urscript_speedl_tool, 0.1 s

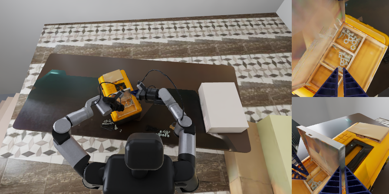R -123 1107 696, -89 30 34, 39 11 91, 8. L -191 1160 609, 33 82 46, 81 0 -58, 11. Camera 1390, -1 86 51, 100 1 0

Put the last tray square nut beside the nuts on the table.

speedl(in_tool([0.000, 0.000, 0.000, 0.00, 0.00, 0.00]), a=5) # right
rq_move(248) # right
speedl(in_tool([0.001, -0.010, 0.059, 0.05, -0.03, -0.02]), a=5) # left
rq_move(232) # left
